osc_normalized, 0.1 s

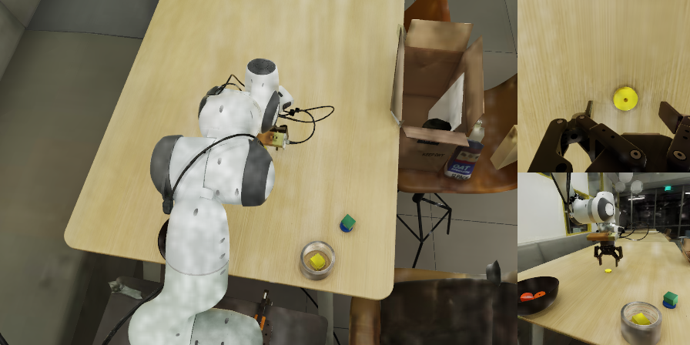R 636 16 35, -1 -1 -100, -2 100 -1, 88. Camera -206 -173 1297, 51 12 -85, 23 -97 0

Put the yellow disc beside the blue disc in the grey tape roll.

[-0.009, 0.000, -0.004, 0.000, 0.000, 0.000, -1.00]
